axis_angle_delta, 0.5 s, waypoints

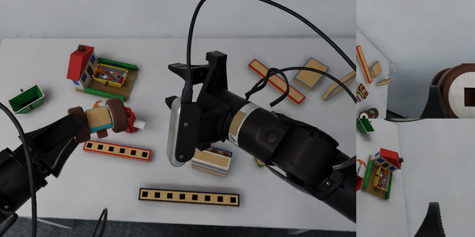R 249 26 428, 64 68 -36, 59 -14 80, 50. L 172 171 439, 79 -60 -15, -7 -33 94, 51. Camera 1 -6 849, 41 6 -91, 1 -100 -6

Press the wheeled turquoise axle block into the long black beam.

right position: -2.3 -0.4 -1.2; rotation: -0.26 0.49 0.83 5.4; gripper: 4.9
left position: -1.4 -0.1 -1.2; rotation: 0.74 -0.64 -0.22 25.2; gripper: 0.9
